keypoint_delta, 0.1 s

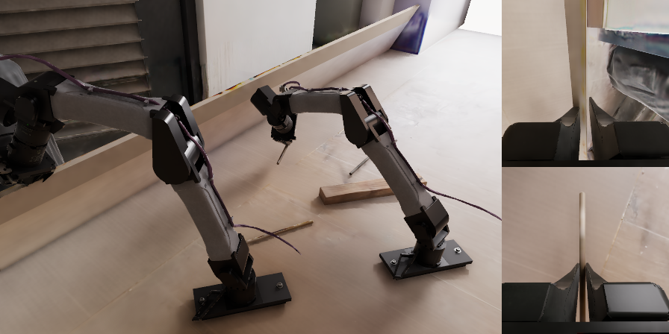R 124 674 1128, 29 64 72, 95 -7 -32, 9. L -458 498 652, -51 86 -1, -69 -41 59, 10. Camera 746, 0 57 82, 100 0 0

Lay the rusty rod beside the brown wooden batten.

R533478493525487501507490502 L496509500510507491497498503
